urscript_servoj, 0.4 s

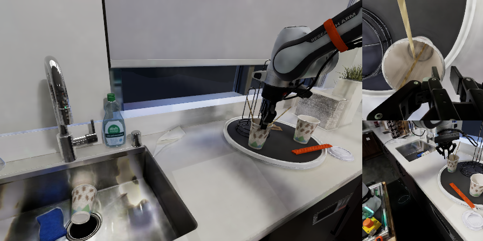R joints -11 16 11 -115 -7 136 -53, 622 -11 146, 8 -4 -100, -82 57 -9, 23. Camera 134 551 446, 84 -36 -41, -37 -93 6
servoj([-0.1976, 0.2717, 0.2001, -2.0080, -0.1180, 2.3777, -0.9166])
rq_move(189)

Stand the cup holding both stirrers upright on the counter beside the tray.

servoj([-0.1805, 0.3057, 0.1824, -2.0172, -0.1679, 2.4234, -0.8685])
rq_move(217)
